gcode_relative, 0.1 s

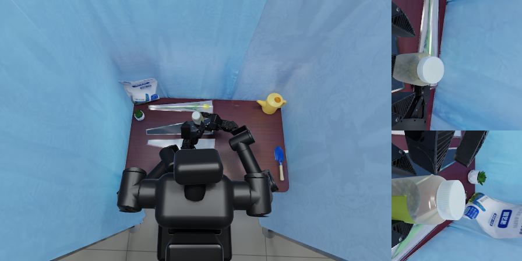R 459 0 94, 33 83 -46, 94 -30 14, 62. L 411 15 162, 88 -13 -46, -4 -98 20, 84. Camera -21 -2 1287, 32 1 -95, 3 -100 0

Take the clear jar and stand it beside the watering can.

T1 G91 G1 X10.3 Y-21.7 Z2.1 A0.5 B0.1 C-2.8 S43.7
T2 G91 G1 X1.3 Y20.5 Z-2.0 A0.6 B-1.1 C3.7 S84.0
